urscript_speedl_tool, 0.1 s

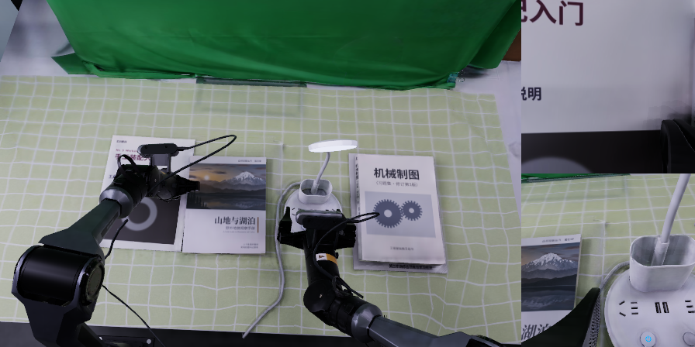R 115 838 251, -1 54 84, 100 7 -4, 99. L -191 927 341, 14 95 27, 99 -14 -2, 0. Camera 949, 1 93 38, 100 -1 0

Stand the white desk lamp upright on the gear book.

speedl(in_tool([-0.003, -0.005, -0.004, 0.04, -0.02, 0.01]), a=5) # right
rq_move(0) # right
speedl(in_tool([0.000, 0.000, 0.000, 0.00, 0.00, 0.00]), a=5) # left
rq_move(255) # left
